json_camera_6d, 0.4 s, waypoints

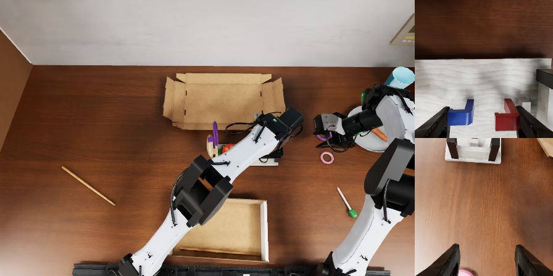R 357 5 856, -56 35 75, -1 -91 42, 45. L 178 45 891, 4 24 97, 100 -2 -3, 51. Camera 868, -1 -42 -91
{"right": {"position": [0.357, 0.005, 0.856], "rotation": [-0.825, -0.230, -0.516, -0.009, -0.908, 0.420], "gripper": 0.045}, "left": {"position": [0.178, 0.045, 0.891], "rotation": [-0.011, -0.971, 0.240, 0.999, -0.019, -0.032], "gripper": 0.051}}

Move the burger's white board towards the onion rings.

{"right": {"position": [0.357, 0.005, 0.856], "rotation": [-0.825, -0.230, -0.517, -0.009, -0.908, 0.419], "gripper": 0.045}, "left": {"position": [0.180, 0.038, 0.904], "rotation": [-0.015, -0.984, 0.178, 1.000, -0.013, 0.014], "gripper": 0.010}}
